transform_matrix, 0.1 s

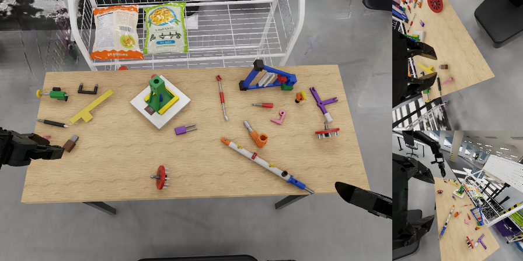R 264 -261 304, 55 57 -61, 0 -73 -68, 94. L 440 389 85, 37 -20 -91, 47 88 -1, 41. Camera 157 10 846, 38 -2 -92, -3 -100 0
right matrix: 0.833 -0.004 0.553 0.264 -0.379 -0.733 0.565 -0.261 0.403 -0.681 -0.612 0.304; gripper: 0.094
left matrix: -0.801 0.475 0.365 0.440 0.428 0.880 -0.205 0.389 -0.418 -0.007 -0.908 0.085; gripper: 0.041

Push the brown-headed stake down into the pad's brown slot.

right matrix: 0.833 -0.004 0.553 0.264 -0.378 -0.733 0.565 -0.261 0.403 -0.680 -0.612 0.303
left matrix: -0.815 0.466 0.344 0.441 0.428 0.885 -0.185 0.395 -0.391 -0.003 -0.921 0.079; gripper: 0.040
